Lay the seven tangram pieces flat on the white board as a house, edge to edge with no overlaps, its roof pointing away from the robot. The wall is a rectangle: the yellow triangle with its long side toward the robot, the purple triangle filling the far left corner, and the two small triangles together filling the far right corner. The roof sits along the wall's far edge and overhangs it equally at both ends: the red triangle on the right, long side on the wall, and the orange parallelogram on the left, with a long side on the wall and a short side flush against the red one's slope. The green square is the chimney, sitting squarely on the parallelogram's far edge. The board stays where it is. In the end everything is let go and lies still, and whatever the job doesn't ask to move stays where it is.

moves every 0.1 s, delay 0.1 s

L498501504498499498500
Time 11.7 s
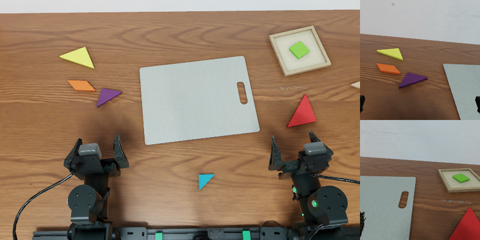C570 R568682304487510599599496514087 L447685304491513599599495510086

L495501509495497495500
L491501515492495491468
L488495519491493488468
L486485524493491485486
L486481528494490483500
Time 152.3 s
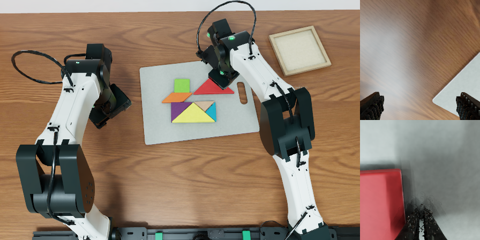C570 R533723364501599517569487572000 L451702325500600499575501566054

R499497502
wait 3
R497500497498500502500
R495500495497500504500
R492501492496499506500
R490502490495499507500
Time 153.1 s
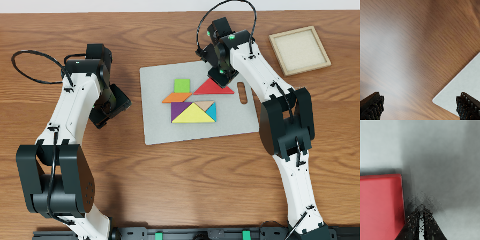C570 R532722365499599517569489572000 L451702325500600499575501566054

R489502488494499507500
R490502487494500507500
R489502487494500507500
R489501486493500507500
R490501486493500508500
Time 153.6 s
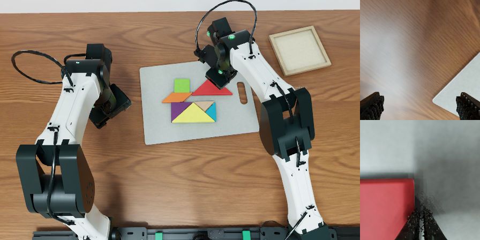C570 R529722362492599512569497573000 L451702325500600499575501566054

R489501488494500508500
R491501490495500506500
R492501488494500505500
R492500488494500506500
R492500490495500506500
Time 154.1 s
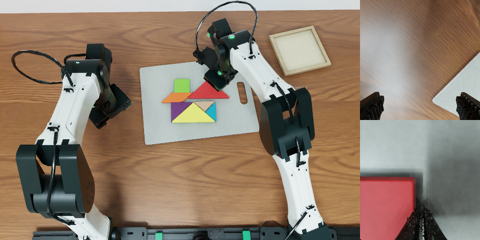C570 R526722359485599507569505573000 L451702325500600499575501566054

R493500491495500505500
R494500490495500504500
R495500492496500504500
R496500495497500503500
R497501495498500502500
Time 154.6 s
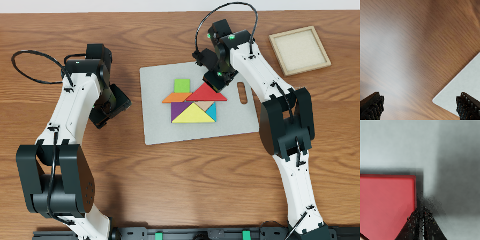C570 R525722358482598504568510572000 L451702325500600499575501566054

R497501496
R498501495
R499501495497500501500
R499501495
R499501498
hold
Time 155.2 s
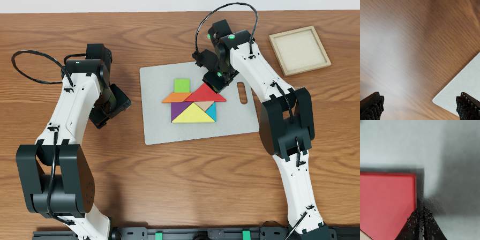C570 R524722357481598502568512572000 L451702325500600499575501566054

hold
hold
hold
hold
hold
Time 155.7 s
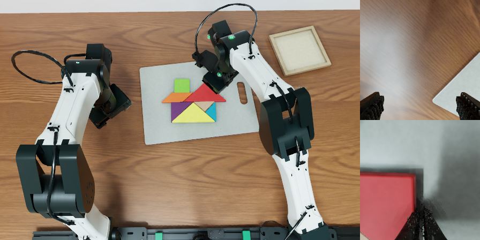C570 R524722357481598501568513572000 L451702325500600499575501566054

hold
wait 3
R498499499500501502500
R496499498499501503500
R496499497499501502500
R498500497
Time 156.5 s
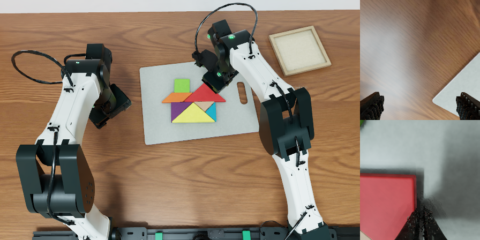C570 R523722357479598501568514572000 L451702325500600499575501566054

R499500497
R500500497
R500500497
R500500497
R500500497
hold
R500498500
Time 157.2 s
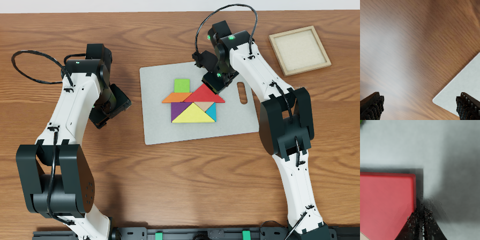C570 R524723356479598500569515571000 L451702325500600499575501566054

R500497500
R500497500
R502497503502500499500
R504497506503500498500
R505497507504500497500
R506498507504500496500
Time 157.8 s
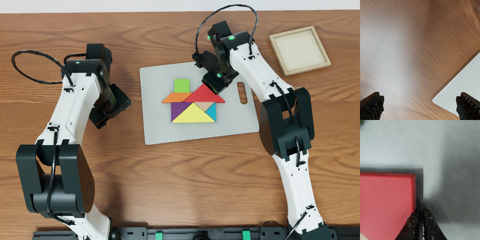C570 R523723356479598501569514571000 L451702325500600499575501566054

R505486508506500497500
R504473510508500499500
R503458511511500500500
R500444513514500502500
R508452506511501500500
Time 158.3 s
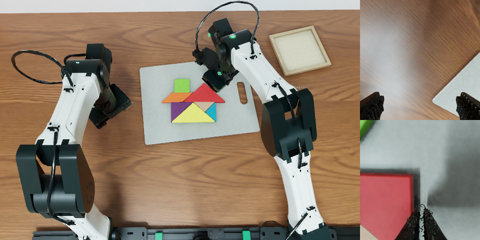C570 R523716358478597507569510572000 L451702325500600499575501566054

R516467498507501498500
R528482487502502495540
R537488483500503493540
R535487489501503494537
R536483490502503494516
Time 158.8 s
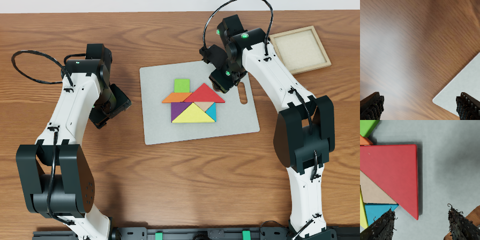C570 R531708352481598508571508569047 L451702325500600499575501566054

R537483487502503494508
R537485485501502493500
R540486484501503493500
R541487482500503492500
R540488482499503493500
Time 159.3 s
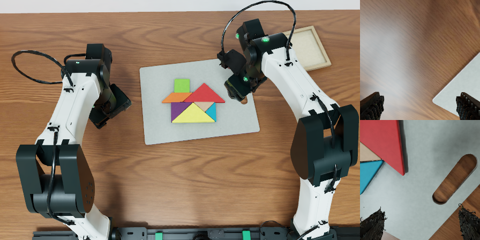C570 R544705344486599507576506565054 L451702325500600499575501566054

R540489481499503493500
R541490478498503492500
R540491478498503492500
R538492481498503493500
R535493483498503493500
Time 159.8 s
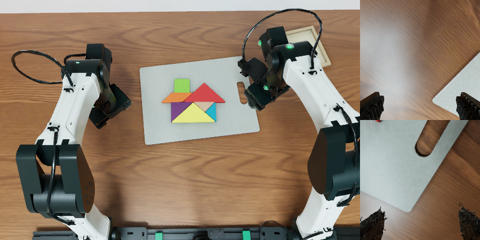C570 R557703335492600504581504559054 L451702325500600499575501566054

R531494485498502494500
R525495489499501495500
R521495491500501495500
R519495492500501495500
R517494493500500496500
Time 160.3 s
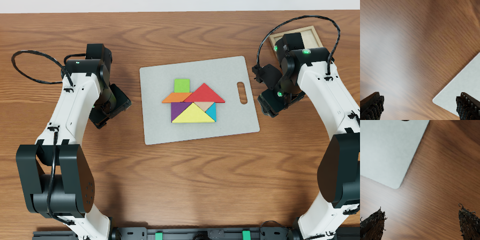C570 R565703330495600502583503555054 L451702325500600499575501566054

R517494494500500496500
R516495494499500496500
R513495496499500496500
R513495496499500496500
R514495495500500496500
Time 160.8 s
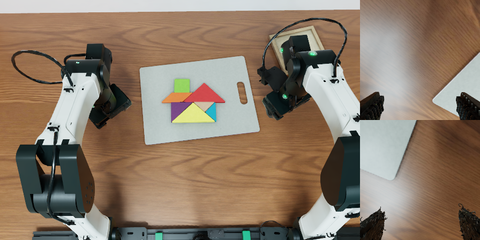C570 R567703329496600501584503554054 L451702325500600499575501566054

R513496496500500496500
R511495497500499497500
R509495499500499497500
R508495499501499497500
R508495499501499497500
